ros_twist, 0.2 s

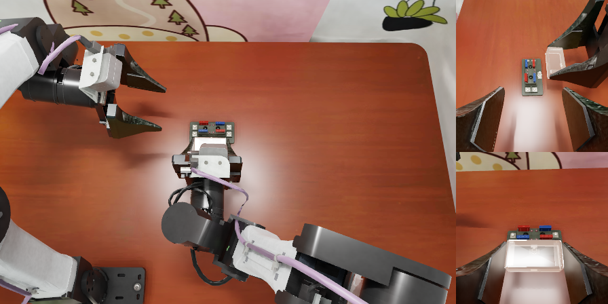R 268 28 75, 99 0 -12, -1 -100 -2, 63. L 315 119 146, -3 -97 -25, -100 3 1, 70. Camera 103 -9 675, 24 0 -97, 1 -100 0

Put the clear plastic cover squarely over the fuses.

right_twist: {linear: {x: 0.065, y: 0.001, z: -0.008}, angular: {x: 0.02, y: 0.00, z: 0.00}}
right_gripper: {position: 0.052}
left_twist: {linear: {x: 0.000, y: 0.000, z: 0.000}, angular: {x: 0.00, y: 0.00, z: 0.00}}
left_gripper: {position: 0.070}
